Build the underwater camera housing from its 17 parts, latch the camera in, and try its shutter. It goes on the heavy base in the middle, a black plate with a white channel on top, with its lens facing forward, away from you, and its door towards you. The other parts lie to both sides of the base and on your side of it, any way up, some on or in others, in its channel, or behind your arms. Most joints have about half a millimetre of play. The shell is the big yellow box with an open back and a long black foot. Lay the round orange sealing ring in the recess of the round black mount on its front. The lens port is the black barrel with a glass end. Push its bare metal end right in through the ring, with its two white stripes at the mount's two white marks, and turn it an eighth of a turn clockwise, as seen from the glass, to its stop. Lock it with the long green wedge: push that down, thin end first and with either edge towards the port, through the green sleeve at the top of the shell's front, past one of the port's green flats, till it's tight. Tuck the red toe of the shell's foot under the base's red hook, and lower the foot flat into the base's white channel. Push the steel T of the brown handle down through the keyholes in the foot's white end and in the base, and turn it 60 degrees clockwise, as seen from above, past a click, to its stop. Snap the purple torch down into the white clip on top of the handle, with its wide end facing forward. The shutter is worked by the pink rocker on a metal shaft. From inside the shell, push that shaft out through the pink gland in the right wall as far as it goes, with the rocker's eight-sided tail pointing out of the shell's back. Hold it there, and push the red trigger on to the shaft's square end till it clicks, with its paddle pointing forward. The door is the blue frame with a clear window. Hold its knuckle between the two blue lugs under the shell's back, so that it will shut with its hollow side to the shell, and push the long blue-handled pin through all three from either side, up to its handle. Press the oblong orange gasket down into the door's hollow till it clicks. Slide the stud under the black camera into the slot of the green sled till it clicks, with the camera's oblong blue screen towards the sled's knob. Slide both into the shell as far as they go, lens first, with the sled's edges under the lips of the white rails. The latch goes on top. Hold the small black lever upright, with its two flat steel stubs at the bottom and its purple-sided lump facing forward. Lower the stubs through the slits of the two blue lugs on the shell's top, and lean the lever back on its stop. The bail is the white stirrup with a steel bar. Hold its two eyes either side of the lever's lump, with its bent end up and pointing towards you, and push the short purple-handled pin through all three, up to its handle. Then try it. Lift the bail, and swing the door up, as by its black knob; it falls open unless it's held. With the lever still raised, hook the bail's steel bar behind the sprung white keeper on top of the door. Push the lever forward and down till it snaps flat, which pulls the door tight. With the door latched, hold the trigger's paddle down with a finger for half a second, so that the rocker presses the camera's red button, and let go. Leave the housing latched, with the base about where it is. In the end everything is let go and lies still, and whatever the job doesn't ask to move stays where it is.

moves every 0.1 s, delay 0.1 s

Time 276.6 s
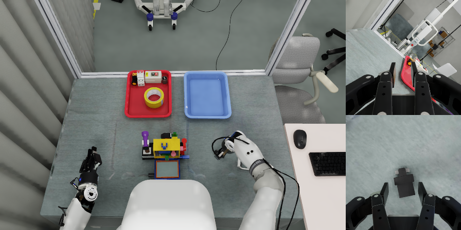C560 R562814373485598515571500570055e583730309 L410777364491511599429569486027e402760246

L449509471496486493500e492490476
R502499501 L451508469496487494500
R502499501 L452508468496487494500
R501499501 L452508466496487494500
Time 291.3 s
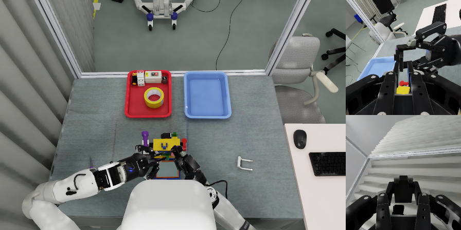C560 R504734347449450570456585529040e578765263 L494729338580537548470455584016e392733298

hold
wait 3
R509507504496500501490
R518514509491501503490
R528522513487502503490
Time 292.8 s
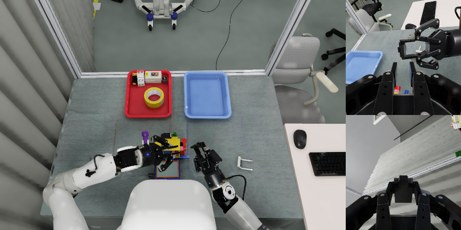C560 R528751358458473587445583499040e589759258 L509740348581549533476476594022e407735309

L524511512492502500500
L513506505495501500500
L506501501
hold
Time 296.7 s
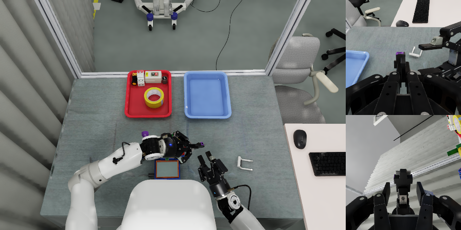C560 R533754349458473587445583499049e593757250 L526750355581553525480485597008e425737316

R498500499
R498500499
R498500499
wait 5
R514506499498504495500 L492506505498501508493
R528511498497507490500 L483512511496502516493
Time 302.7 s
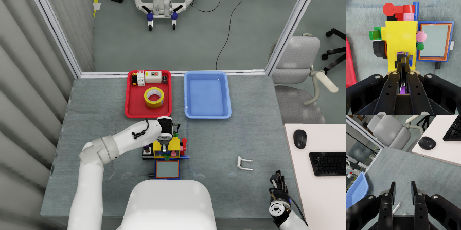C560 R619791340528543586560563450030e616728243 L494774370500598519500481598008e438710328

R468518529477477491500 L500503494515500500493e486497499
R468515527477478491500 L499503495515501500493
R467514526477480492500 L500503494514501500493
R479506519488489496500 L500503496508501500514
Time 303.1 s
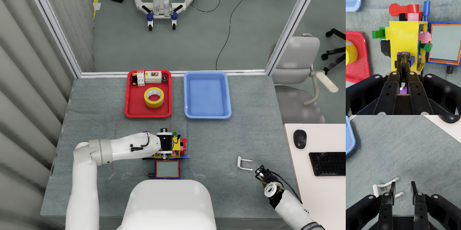C560 R606801349508571570582535455030e616728256 L494775368500592540499460592008e433710328

R493497511 L500502497501501500509
L499501499500500500506
R498501500
R498501500
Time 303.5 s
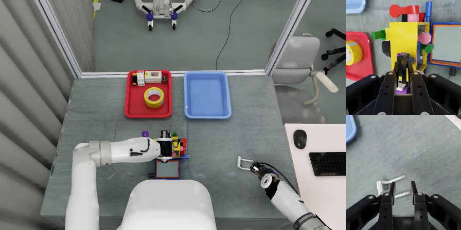C560 R603801353505575566586531458030e615729263 L494775367501590544500456590017e432711328

L498501500
R484508506489492496500 L499496498
R470515513479485492500 L499491495
R463509522478484490500 L500483493
R461506521477484489500 L501478492
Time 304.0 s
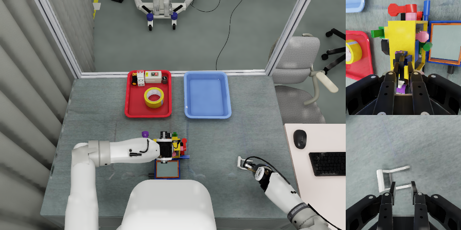C560 R596807354504588548593515466030e611730273 L493774365500590544500456590017e431710327

R466502518482487491500 L502483495493494488516
R474500516487491492500 L502490498486489477516e474499494
R487500508494495495500 L497493501484486474510e469506491
R493498506 L497493501484485474500
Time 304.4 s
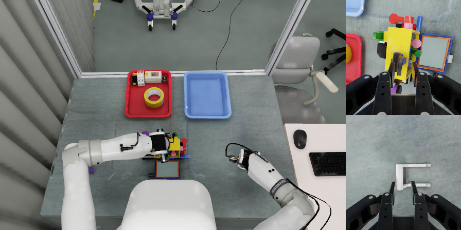C560 R585809359509597525598496480030e603731291 L495768362516594531483471594031e424709326

L496494500484485474500
L496495500484486474500
L495495500484485474500
L494496500484485475500
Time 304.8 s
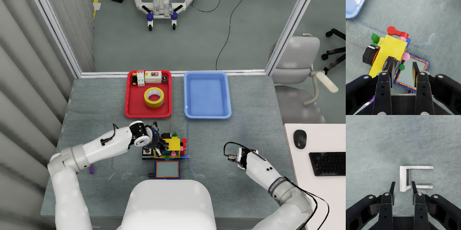C560 R584809360509596524598495481030e602731292 L495764362547587515459506591031e413715321

L493497500485484475500
L492497500485484474500
L490499500484484475500
L489500501484483475500
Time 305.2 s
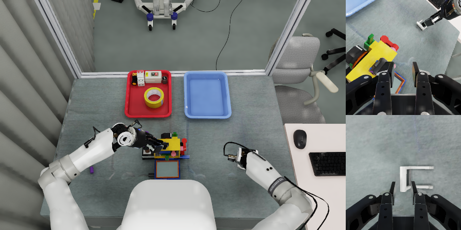C560 R584809360509596525598495481030e601731292 L493761362574566510450544575031e404724313

L488502500484483475500
L486504499484483476500
L485506500483482477500
L484509500483482477500
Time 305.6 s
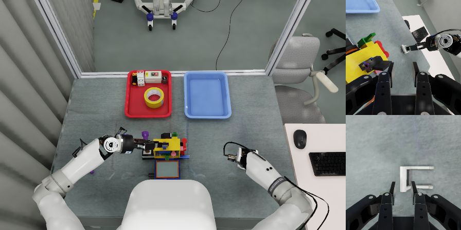C560 R584809360509596525598495481030e601731292 L488761362591538519458577548031e398733303

L483511500484482477500
L482513501483481478500
L481515501483481479500
L480516500483480479500
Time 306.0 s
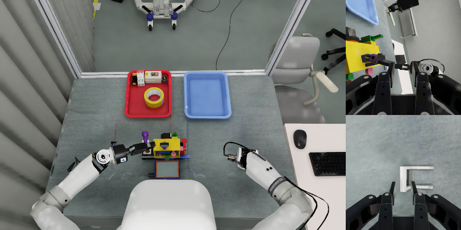C560 R584809360509596525598495481030e601731292 L482764364592514538479596517031e395742292

L478519499482480479500
L478519498483480479500
L477520498483480479500
L476520497483480479500
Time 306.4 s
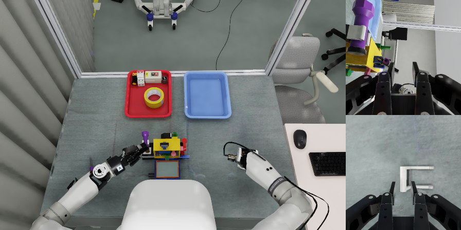C560 R584809360509596525598495481030e601731292 L472770365578499562509599490031e395750280

L474522496483479479500
L473522495483479479500
L471524494483479480500
L468524493483479480500
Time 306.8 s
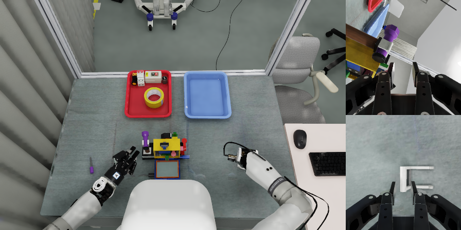C560 R584809360509596525598495481030e601731292 L460779364554498584543586474031e397756268

L466525492484478480500
L465525491484478481500
L464527489483478480500
L462527489484478480500
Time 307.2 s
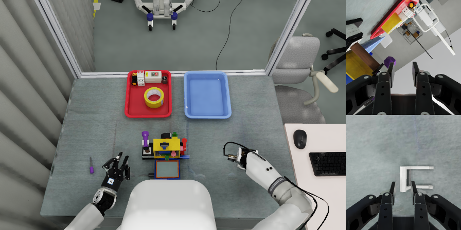C560 R584809360509596525598495481030e601731292 L445789361525509596574562475031e400759258

L460528488484478480500
L458528487485478480500e514507477
L457528485485478481500e515507478
L457530483484477480500
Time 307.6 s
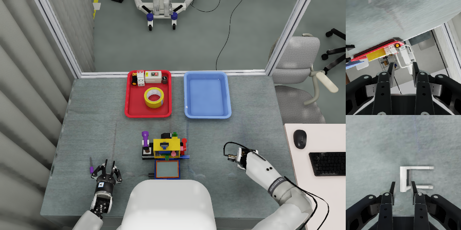C560 R584809360509596525598495481030e601731292 L427801357498529596594533492031e403762250

L455529483485478480500
L454529483486478480500
L464523486488482484500
L474516490492487488500
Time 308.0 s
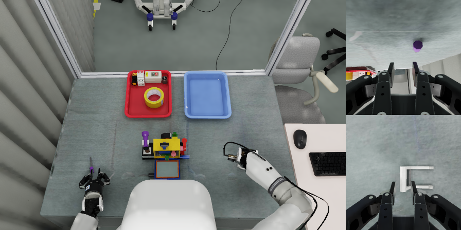C560 R584809360509596525598495481030e601731292 L408813350482553583598506518031e406763245

L487508496496494494500e507503498
L496503499e506503498
hold
hold
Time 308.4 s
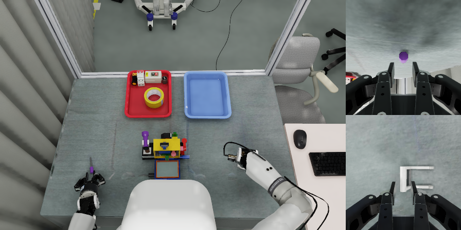C560 R584809360509596525598495481030e601731293 L404816349479559578597500526031e407763245

hold
R501508501499501500500
R502516503
R501518503
R501517501
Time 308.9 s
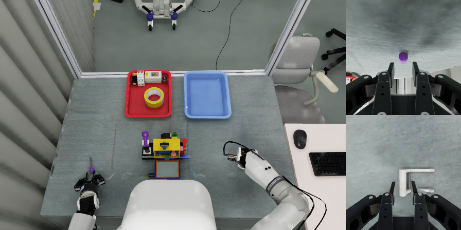C560 R584813362510596525598495480030e599732294 L404816349479559578597500526031e407763245

R500513500
R500509500
R500505499499500501471
R500503499500500501471
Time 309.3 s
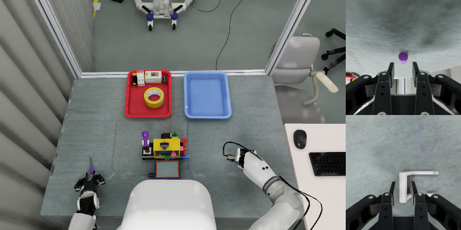C560 R585817362510597524598495480024e597734295 L404816349479559578597500526031e408763245

R500502498500500500483
R500502498499500500488
R500502498499500500488
R500501498499500500488
R500501498
R500501498
R500501498
R500501498
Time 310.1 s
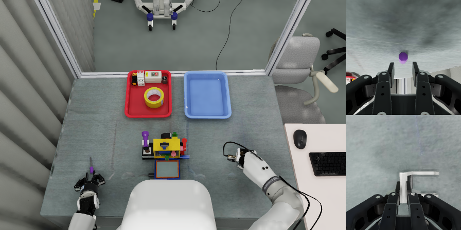C560 R585817363510597524598495480013e597734295 L404816349479559578597500526032e408763245

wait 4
R500497499
R500492499
R501482500
R502474503
R503482504
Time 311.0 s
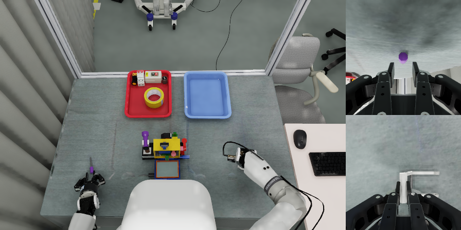C560 R584813361509597522598495481013e598733294 L404816349479559578597500526032e408763245

R502492504
R501497502
R501497502
R501497503
R501497503
R501497502
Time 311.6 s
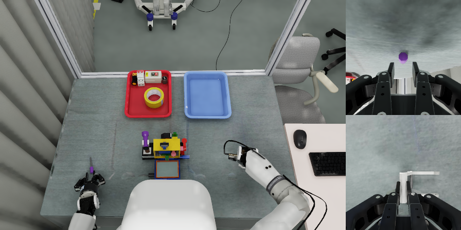C560 R584810362509597523598495481013e600731294 L404816349479559578597500526032e408763245

R501498501
hold
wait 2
L498505506
L497510513
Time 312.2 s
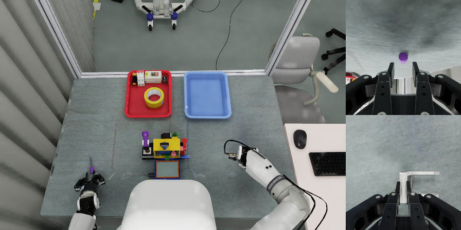C560 R585810362510597523598495480013e600731294 L403817349479560578597500526032e408764246

L497508516
L498507515
L499505511
L500502508
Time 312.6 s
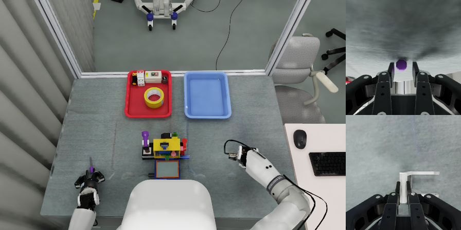C560 R585810362510597523598495480013e600731294 L402821353479560577597500526032e409765250

L501501505501500500469
L501500503501500500469
L502499502501500500482
L501499501501500500485
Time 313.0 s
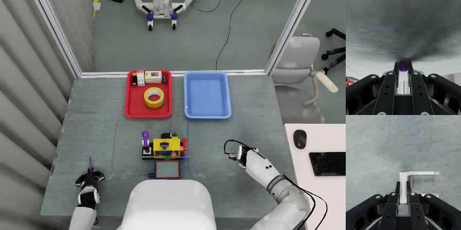C560 R585810362510597523598495480013e600731294 L402821355479559578596500527016e410765252

L501499501500500500485
L501499501500500500485
hold
hold
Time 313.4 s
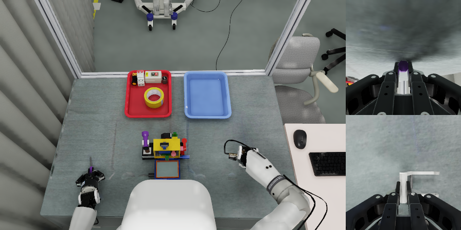C560 R585810362510597523598495480013e600730294 L402821355479559578596500527016e410765252

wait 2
R486494501499493502490 L500495501
R473487501498487504490 L500491500
R460479501498480505490 L498483499
R452475501498475505490 L497478498
R449472501498474505490 L512476509506509509490
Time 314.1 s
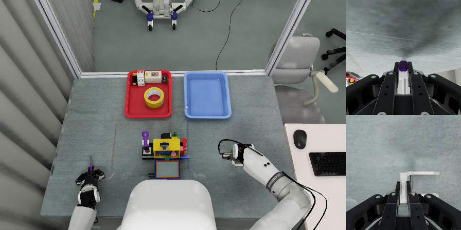C560 R572803362498598521600501503013e600728297 L403816355479559578596499526016e409765251

R448472499498475505490 L528477519511518517490
R448471498499475504490 L536479522512521518490
R448471496500474503490 L534478522512521518490
R449470495501474503490 L532479519512521518490
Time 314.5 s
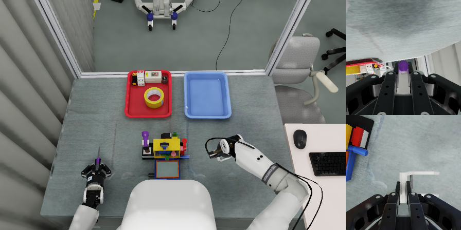C560 R550791362484598516592508539013e597723303 L414806363489541590598519503016e406763253

R449470493501475503490 L532479518513522518490
R450469492501475502490 L531480516513522517490
R450468490502474502490 L530479515513521517490
R451467488503474502490 L529479512512521517490
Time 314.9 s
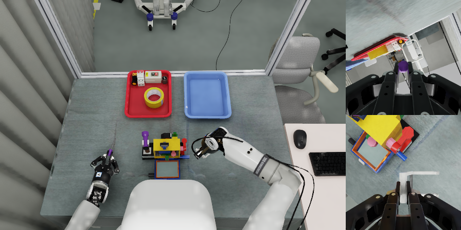C560 R530779359476597509571511570013e591719310 L429797369512522597587545479016e403761259

R453468486503474501490 L529479511513522517490
R452468487505473500490 L527480509513522517490
R450468487506471500490e471478520 L527481508513521517490
R449481492506469500490e463481520 L526481506514521517490
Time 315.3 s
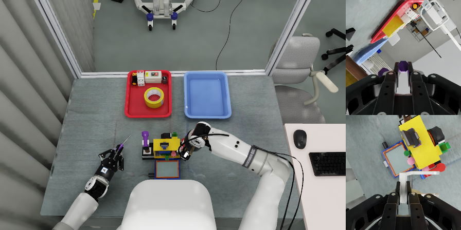C560 R510765354472596504539507592013e581714317 L443789373540509591563569465016e400758267

R449493499507468499490 L526481504513522516490
R466512501504479498490 L524483502512522516490
R482523502501489497490 L524483501513523516490
R495518501499495497490 L525489498512523516490
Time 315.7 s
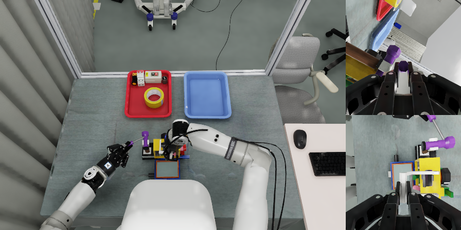C560 R494764354473596501503499600013e568710324 L455781373567505574532588464016e397753277

R497507499 L526493496511523516490
R499502499 L521497496508518513490
R499502499 L514498498506512510490
R500502499 L507500499503506505490
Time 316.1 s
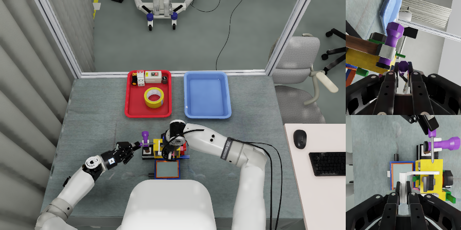C560 R493767354474597500501500600013e565711324 L465779370585512552504596472016e397749285

R500502499
hold
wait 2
R500504499
R500506499
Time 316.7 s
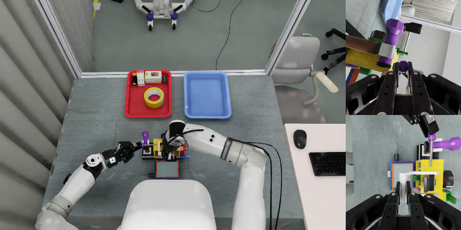C560 R493767354474597500500500600013e565711324 L466779370586513549500596474016e398748287

R500505499
R500503500
R500503500
R500504500
